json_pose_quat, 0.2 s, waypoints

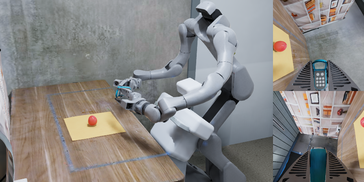R 546 -14 201, 55 82 17, 24 4 -97, 53. L 581 68 212, 31 -95 3, -24 -4 97, 48. Camera 1064 1685 845, -32 -88 -34, -94 34 0
{"right": {"position": [0.546, -0.014, 0.201], "rotation": [0.710, -0.629, 0.133, -0.288], "gripper": 0.053}, "left": {"position": [0.581, 0.068, 0.212], "rotation": [0.691, 0.694, 0.025, 0.199], "gripper": 0.048}}

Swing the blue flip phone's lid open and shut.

{"right": {"position": [0.545, -0.013, 0.200], "gripper": 0.042}, "left": {"position": [0.582, 0.069, 0.214], "rotation": [0.692, 0.694, 0.024, 0.199], "gripper": 0.045}}
